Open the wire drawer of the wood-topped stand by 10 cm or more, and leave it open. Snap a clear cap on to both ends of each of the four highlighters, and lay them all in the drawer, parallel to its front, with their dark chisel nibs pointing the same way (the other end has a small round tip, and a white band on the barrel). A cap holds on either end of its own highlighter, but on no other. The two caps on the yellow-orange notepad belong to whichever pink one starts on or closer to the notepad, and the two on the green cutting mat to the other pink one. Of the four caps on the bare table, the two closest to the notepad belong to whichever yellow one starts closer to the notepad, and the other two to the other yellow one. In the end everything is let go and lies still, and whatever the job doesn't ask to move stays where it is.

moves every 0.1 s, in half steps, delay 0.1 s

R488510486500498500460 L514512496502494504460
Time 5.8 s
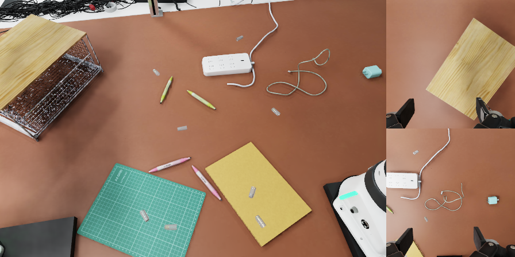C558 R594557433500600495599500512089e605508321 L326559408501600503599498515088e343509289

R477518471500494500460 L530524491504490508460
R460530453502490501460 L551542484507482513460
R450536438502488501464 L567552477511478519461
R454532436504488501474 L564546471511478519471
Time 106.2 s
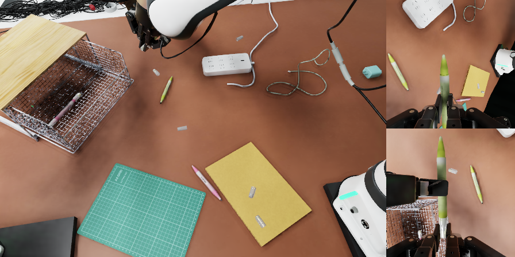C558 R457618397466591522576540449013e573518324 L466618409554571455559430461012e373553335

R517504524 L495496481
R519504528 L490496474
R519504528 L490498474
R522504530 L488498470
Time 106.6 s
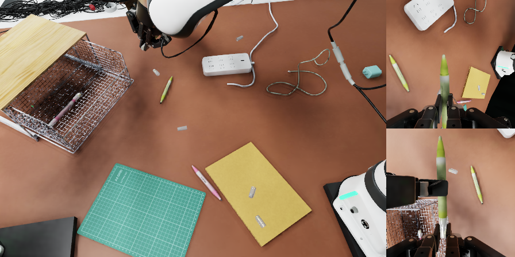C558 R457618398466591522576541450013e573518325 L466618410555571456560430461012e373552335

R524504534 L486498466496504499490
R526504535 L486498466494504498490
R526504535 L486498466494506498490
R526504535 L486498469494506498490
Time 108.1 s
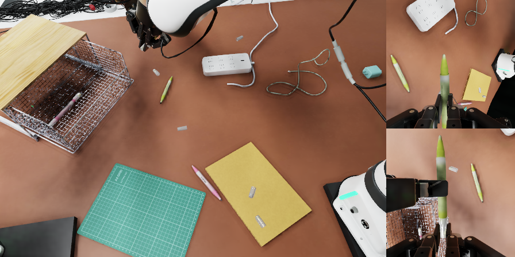C558 R457617397465591520576541450013e573518325 L466618409556572459561431461012e372548333

R541504558505506497490 L474498449491510498490
R541504558505506497490 L476498450490512500490
R543506559505506497490 L476498450490512500490
R543506559505506497490 L477498451490512500490
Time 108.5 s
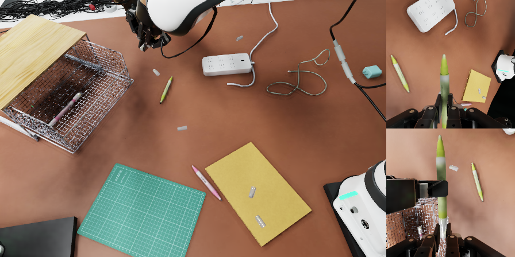C558 R457617397464591519577541450013e573518325 L465618409557572460561431461012e371546332

R543506559505506497490 L477498451490512500490
R543506559507506498490 L477498451490512500490
R543506559507506498490 L477498451490512500490
R543506559507506498490 L477498451490512500490
R534504544507506498490 L486498466490512500490
R528500530507506498490 L496498479490512500490
R524500519507506498490 L501498488490512500490
R518498509505506497490 L508500499490512500490
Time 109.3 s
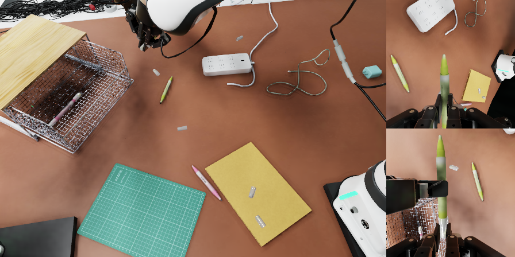C558 R457617397464591519577541450013e573518325 L465618409557572460561430461012e371547332

R519502508507506495528 L508502499492510501490
R519504508507506495528 L508506499493508502490
R519506508505506497527 L507506498495506503490
R513502503504506498518 L507512508
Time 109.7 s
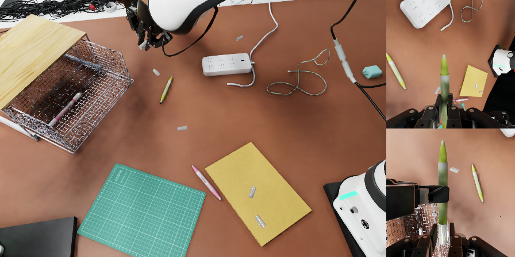C558 R458617398465591520576541450027e574518325 L466616408555570455558429461012e372550334

R508500496504504498508 L502518514
R505498494 L499522517
R505498494 L496522518
R504496495 L499514517
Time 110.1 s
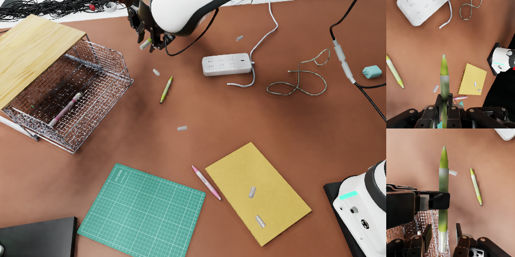C558 R459618399466591522576540450040e574518325 L467616407555570453559429462012e373551334

R504494498 L500500513
R506494499 L501492508
R506494499 L502488504
R503496500 L501492498
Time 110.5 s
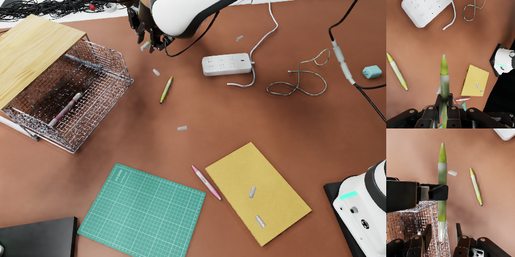C558 R459618398466591523576541449040e574517324 L466619409554570454559429462012e373555336

R506482492 L500496497
R508468486 L498502496
R519470464492510497500 L498502496
R530478442485520493500 L498502496
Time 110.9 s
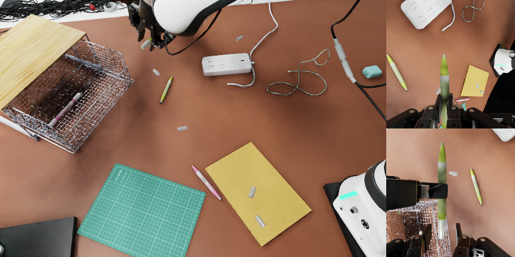C558 R459615398465591523575542449040e575516323 L467617409554571454559429461012e374555336

R538514433480528489500 L498502496
R538546433479530488500 L498502496
R533562445479528488500 L498502496
R531576451480528487500 L498500496
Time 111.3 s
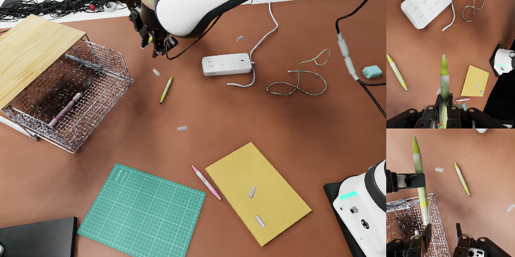C558 R463616389471594520569535437040e578514319 L467618409554571454559429461012e374555336

R529580454480530487500
R523576457482528488500
R519580456483530486500
R518584455483530486500 L498496499
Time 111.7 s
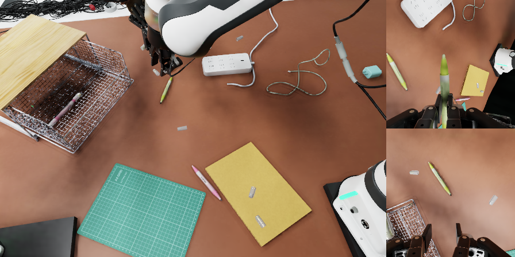C558 R468626381478596515560526424040e577514319 L467618409554570454559429461012e374555336

R515578458483528486500 L500496500
R515582456484530485500
R516584457484532485500
R514576460486528486500
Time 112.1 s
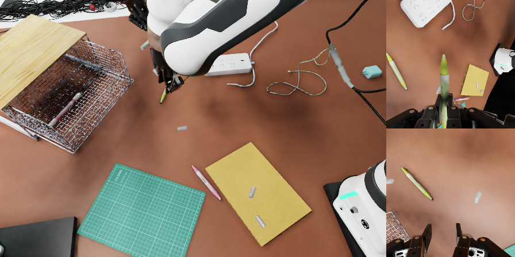C558 R472637374485598511549517414040e574516319 L467618409554570454559429461012e374554336

R514578460486528486500
R513576462487528484500
R510564467488524486500
R505558471489520489500
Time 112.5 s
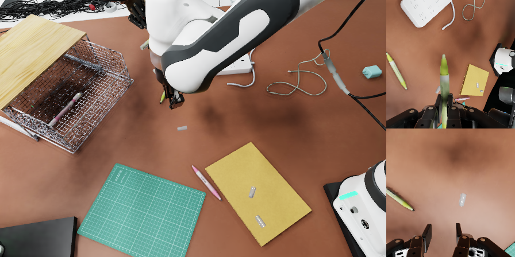C558 R475647368492599507536509407040e570518320 L466618409554571454559429461012e373554335

R503550477490518490500
R503544480490516490500
R501536483492512491500
R497532485492510494500
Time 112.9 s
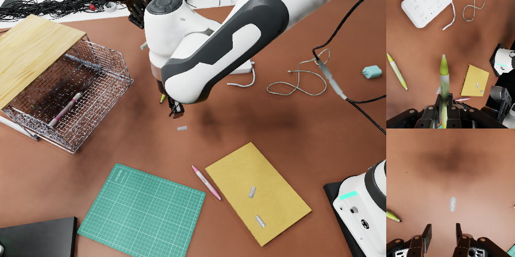C558 R477654365497600504528505404040e567520321 L466618409554571454559429461012e373554335

R494530488492508494500
R493530489494506495500
R492530491494506495500
R491526493494504495500
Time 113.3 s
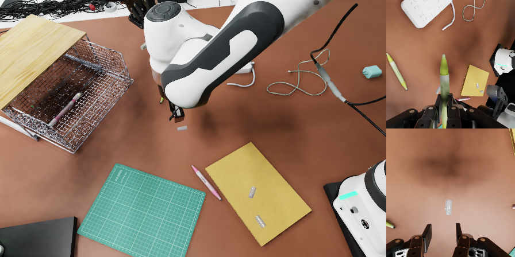C558 R478657363499600503525503403040e566521321 L467618409554571454559429461012e373554335

R488526496494504498500
R487526497494502498500
R486522499
R483518499
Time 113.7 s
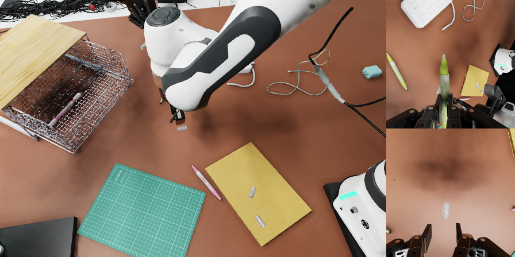C558 R479659363500600503524503403040e565521321 L467618409554571454559429461012e373554335

R481514498
R480512499
R480510499
R480510499
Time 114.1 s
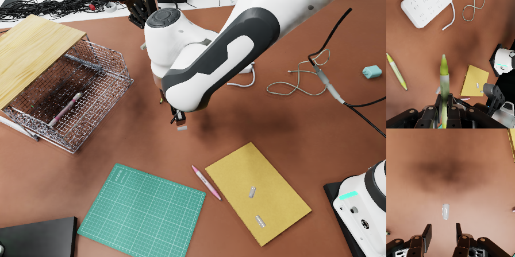C558 R480660362501600502524502403040e564522322 L467618409554571454559429461012e373554335

R480510499
R486508499
R491506498
hold
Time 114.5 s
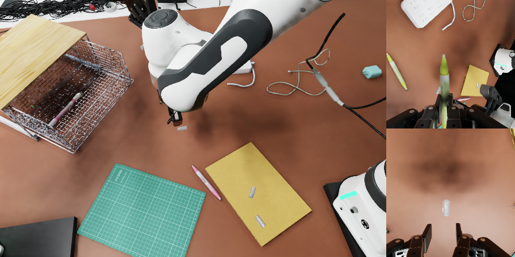C558 R477661362500600501522501402040e563523322 L467618409554571454559429461012e373554335

hold
R504496498
R504496498
R504496498
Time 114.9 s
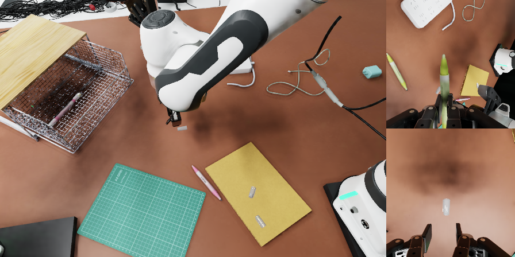C558 R477662362500600501523500403040e562524323 L467618409554571454559429461012e373554335

R504496498
R503496500
R503496500
R503496500
R503496500
R503496500
R503496500
R503496500
R503498500
R503498500
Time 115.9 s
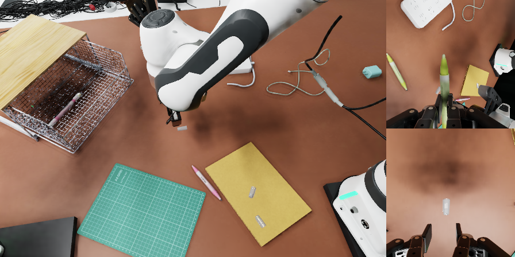C558 R477661362501600500523500403040e562524323 L467618409554570454559429461012e373554335

R503500500
R503502500
R504502498
R513516500500504500500
R520532501500506500500
R524546501500510500500
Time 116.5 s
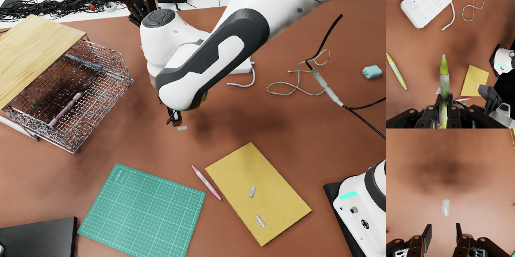C558 R478662362501600500523500403040e562524323 L467618409554570454559429461012e373554335

R520554503502512501500
R513556506503512502500
R504554508505512504500
R497550508505510504500
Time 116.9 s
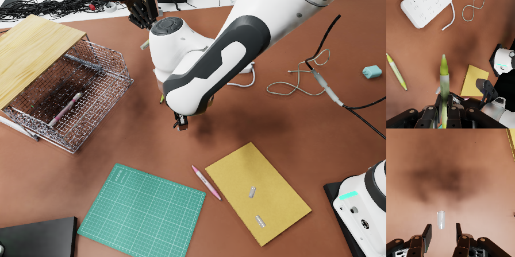C558 R482667362502600499520498402040e562524323 L467618409554570454559429461012e373554335

R493542509505508504500
R490538510505506504500
R488536509505506504500
R488534509503506502500
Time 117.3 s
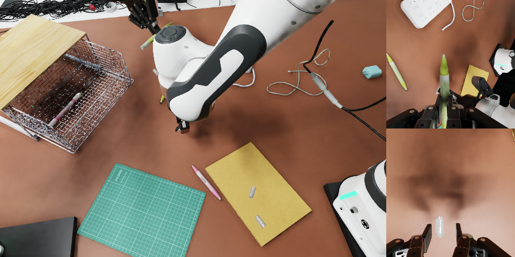C558 R483671362502600499518499402040e560526324 L467618409554570454559429461012e373554335

R488530509503506502500
R487528510503504502500
R486526512505504504500
R486522512505504504500
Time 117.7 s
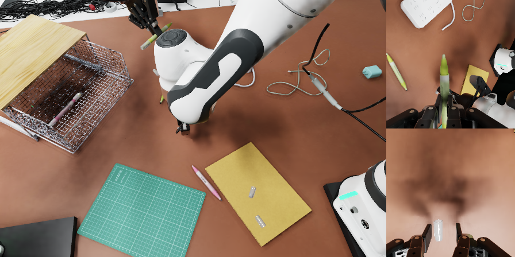C558 R483673361502600499518498402040e559527325 L467618409554570454559429461012e373554335

R486520512505504504500
R486518512505504504500
R486516512505504504500
R486516512505504504500
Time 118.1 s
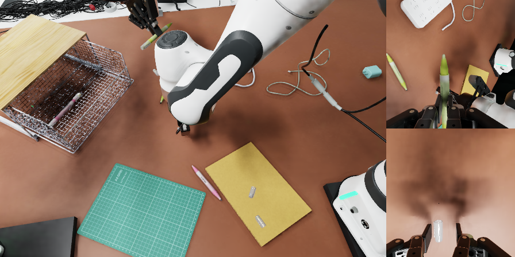C558 R483674361502600499518499402040e559527325 L467618409554570454559429461012e373554335

R488516509
R491512505
R490506503
R492500501
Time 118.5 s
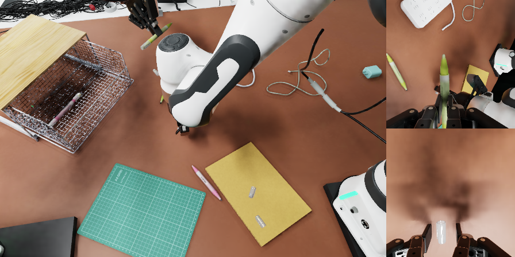C558 R482676362500600500516500401040e558529326 L467618409554570454559429461012e373554335

R494496501
R499496502
hold
R504498501
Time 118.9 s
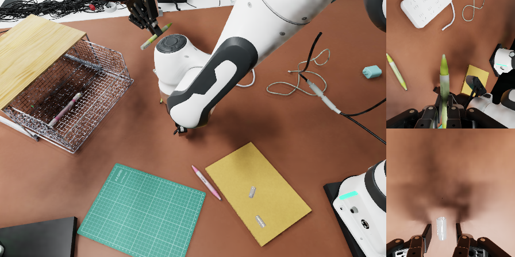C558 R481676362500600501516501401040e557529325 L467618409554570454559429461012e373554335

R504500501
R503500500
R503500500
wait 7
R503498500498500499460
R503498500498500499460
R500498500500500500464
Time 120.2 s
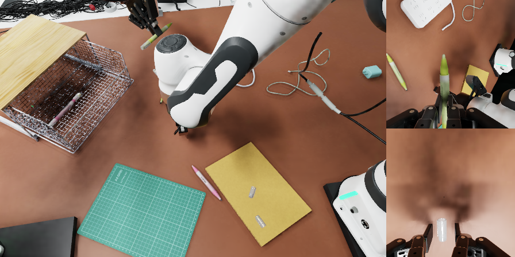C558 R482676363501600501516501401032e557529325 L467618409554570454559429461012e373554335

R499498502500500500474
R499498502500500500483
R499498502500500500488
R499498502500500500488
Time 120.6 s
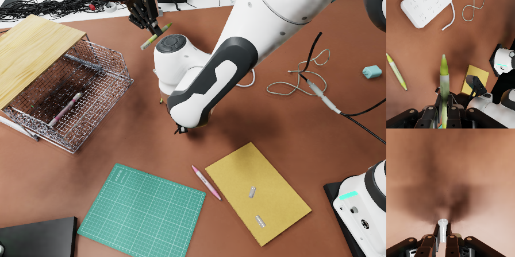C558 R482676363501600501516501401013e557529325 L467618409554570454559429461012e373554335

R500498500500500500488
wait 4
R500480500
R500458500
R500432500500488503490
R503412500502476504490
R505404507503460505490
R513404510505450507490
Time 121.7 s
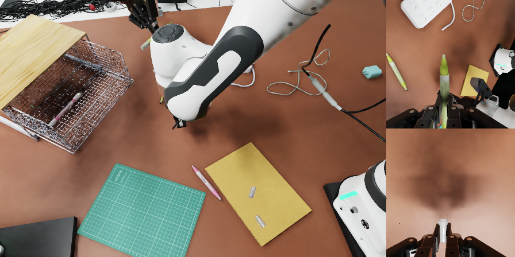C558 R480668364500600502522502402013e560526324 L467618409554570454559429461012e373554335

R529422525505444507490
R543438536505442507490
R555454546506440505490
R559462552508440506490
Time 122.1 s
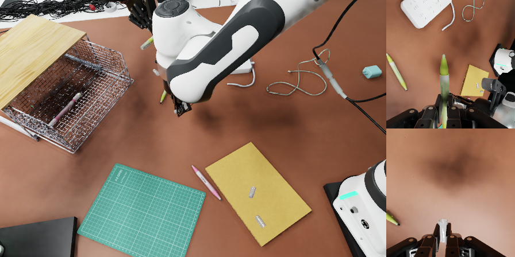C558 R480658368496600504542505410013e567521323 L467618409554570454559429461012e373554335

R559466552508440506490
R554466551509440507490
R538476530511414506490
R523484510512388501490
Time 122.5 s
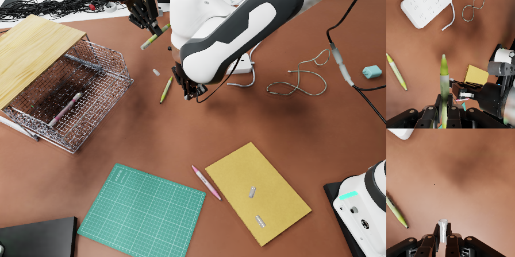C558 R489652380494600506569509429013e573518324 L467618409554570454559429461012e373554335

R511494493512368497490
R503498487514360496490
R503500487514358496490
R505500491514356496490
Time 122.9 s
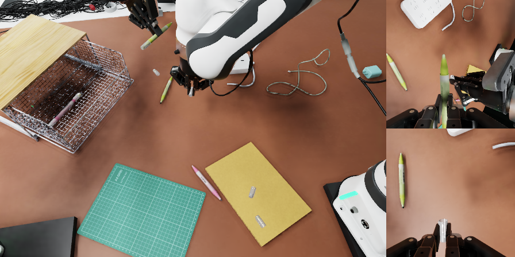C558 R490651381492599507598509484013e576517325 L467618409554570454559429461012e373554335

R505498494514354496490
R507498495514354496490
R517490514514380498490
R531480532513406503490
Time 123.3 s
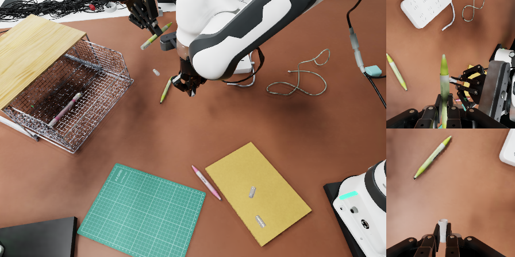C558 R490650381491599506585504552013e578516327 L467618409554570454559429461012e373554335

R543472549513424506490
R549466557515434507490
R549464557515438507490
R546464552515440507490
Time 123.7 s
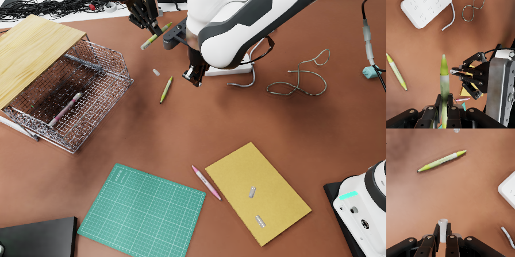C558 R495648388489599508562501579013e581515328 L467618409554570454559429461012e373554335

R543464549514440508490
R543464549514440508490
R544466550515442507490
R543466552516442505490
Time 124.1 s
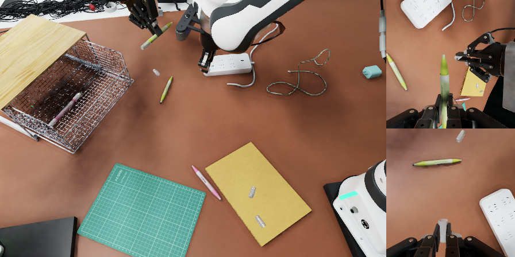C558 R503642399485598510533495594013e586514327 L467618409554570454559429461012e373554335

R540466552518442506490
R537464553518442506490
R522462556519442505490
R508458560521442506490
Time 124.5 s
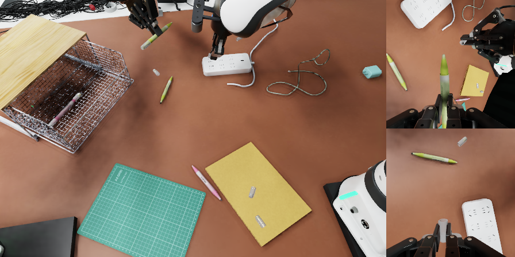C558 R510638409482598512506489599013e589513327 L467618409554570454559429461012e373554335

R483456563521442506490
R464454565521442506490
R449456564520444503490
R438462563520444503490
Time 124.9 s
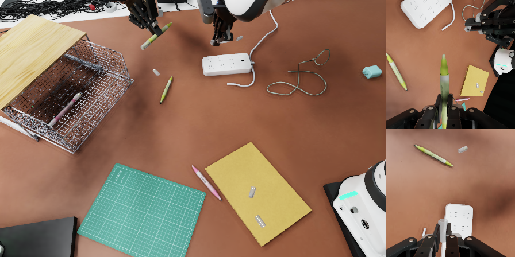C558 R510631418478596516479479595013e591512328 L467618409554570454559429461012e373554335

R432470563519444502490
R431474565518442499490
R431476565518442499490
R429476567520442498490
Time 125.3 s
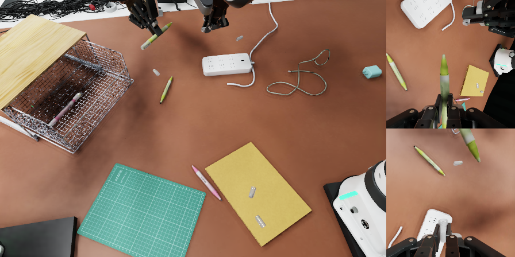C558 R503625426474594519455470584013e590514332 L467618409554570454559429461012e373554335

R426474564521444499490
R426474559521446499490
R441484543516458500490
R442488528513466500490
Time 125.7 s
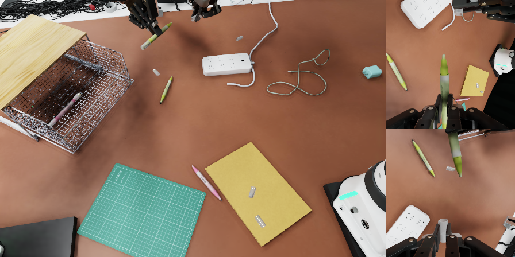C558 R494620434470593522435463566013e588518337 L467618409554570454559429461012e373554335

R444490517510470500490
R443490508508472499490
R453494504507480501490
R461498497503486502490
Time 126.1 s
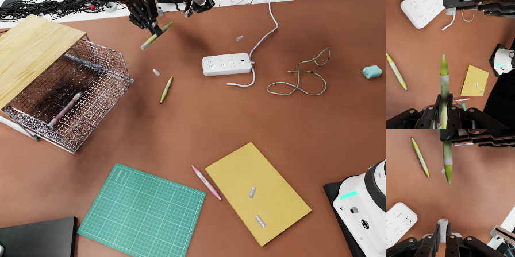C558 R489618436469592523426461555013e587520340 L467618409554570454559429461012e373554335

R466504491502490501490
R470506486502492501490
R470506484502494501490
R471504485
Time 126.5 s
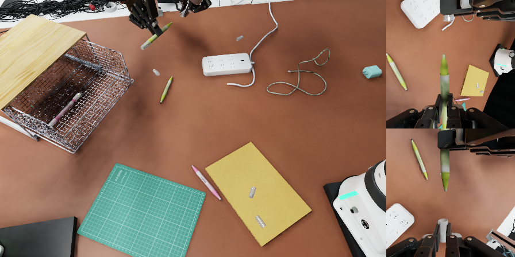C558 R486617435468592523425461553013e586520341 L467618409554570454559429461012e373554335

R474504485
R474504485
R479504488
R482504491
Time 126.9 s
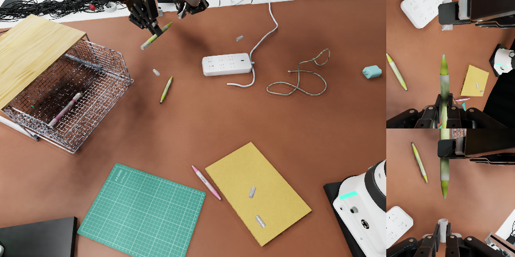C558 R484617433468592522424461552013e586520340 L467618409554570454559429461012e373554335

R485504493
R487504494
R488504496
R491504498
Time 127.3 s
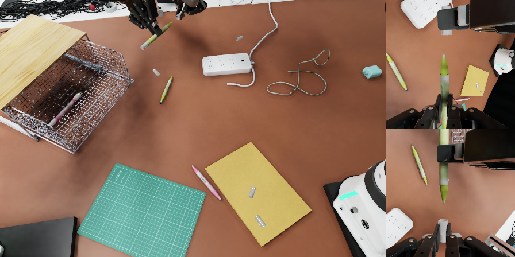C558 R483617432468592522424461551013e585520340 L467618409554570454559429461012e373554335

R495504503
R498502506
R498502506
hold
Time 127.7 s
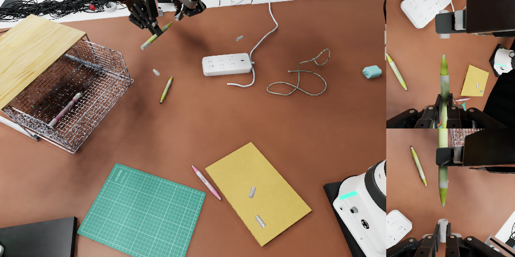C558 R482618432467592522424461551013e585520340 L467618409554570454559429461012e373554335

hold
hold
hold
hold
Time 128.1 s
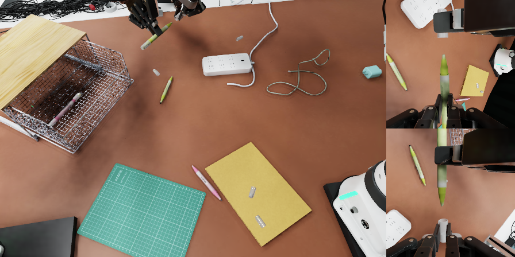C558 R482618432467592522424460551013e585520340 L467618409554570454559429461012e373554335

hold
R500498497
R496498492
R496498489
R493498487
R496498489
R501498493
R504498495
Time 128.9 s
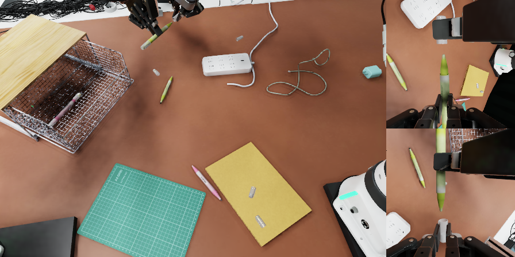C558 R480618431467592522424460551013e584520340 L467618409554570454559429461012e373554335

R505498497
R505498497
R505498497
R505498497
R505498497
R505498497
R505498497
R505498497
R505498497
R504498498
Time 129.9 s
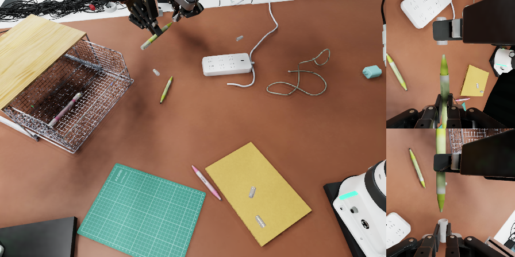C558 R480618431467592522424460551013e584520340 L467618409554570454559429461012e373554335

hold
hold
hold
hold
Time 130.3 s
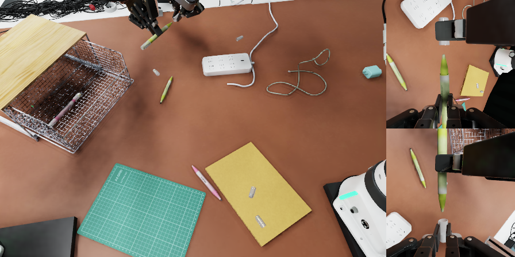C558 R481618430467592523424460551013e584520339 L467618409554570454559429461012e373554335

hold
R498502499
R495502496
R494502495
R492500494
R492500491
R489500489
R487500484
R485500483
